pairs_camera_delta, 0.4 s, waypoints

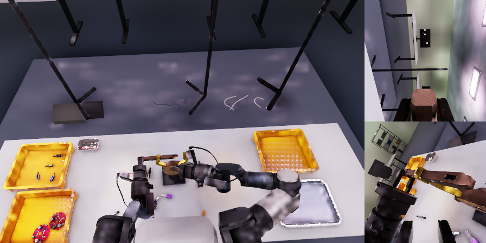R -36 232 1076, -88 -6 48, 47 5 88, 27. L -214 198 1115, -9 -81 57, 2 -58 -82, 26. Camera 1317, -1 -57 -82

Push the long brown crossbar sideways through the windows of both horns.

R: position x=+0 y=+0 z=+0 rotation rx=+0.1 ry=+0.0 rz=-0.1 grip=-1 | L: position x=+12 y=-1 z=+1 rotation rx=-0.1 ry=+1.1 rz=+0.0 grip=-26
